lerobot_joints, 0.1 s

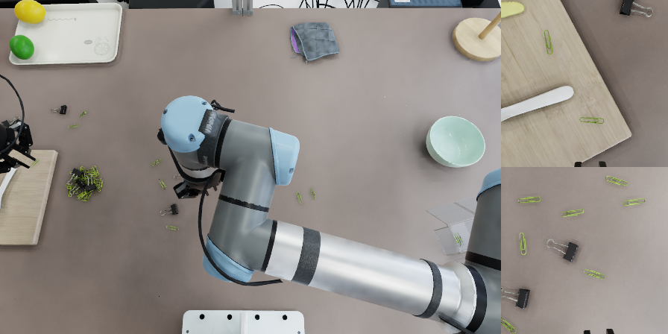R joints 23 -34 78 -92 106 45, 383 76 84, 0 0 -100, 49 -87 0, 18. L joints -51 -93 -101 -109 -124 -110, 452 502 88, 0 0 -100, 87 -50 0, 18. Camera 181 -11 785, 34 -1 -94, -1 -100 1
{"right_j1.pos": 22.9, "right_j2.pos": -33.7, "right_j3.pos": 78.1, "right_j4.pos": -92.3, "right_j5.pos": 105.8, "right_j6.pos": 44.6, "right_grip.pos": 21, "left_j1.pos": -51.3, "left_j2.pos": -92.5, "left_j3.pos": -101.1, "left_j4.pos": -109.4, "left_j5.pos": -124.2, "left_j6.pos": -110.1, "left_grip.pos": 21}

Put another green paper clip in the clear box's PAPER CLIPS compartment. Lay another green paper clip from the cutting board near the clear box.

{"right_j1.pos": 21.9, "right_j2.pos": -19.6, "right_j3.pos": 56.8, "right_j4.pos": -84.9, "right_j5.pos": 105.3, "right_j6.pos": 42.9, "right_grip.pos": 20, "left_j1.pos": -58.3, "left_j2.pos": -88.7, "left_j3.pos": -93.9, "left_j4.pos": -116.6, "left_j5.pos": -128.2, "left_j6.pos": -109.7, "left_grip.pos": 20}
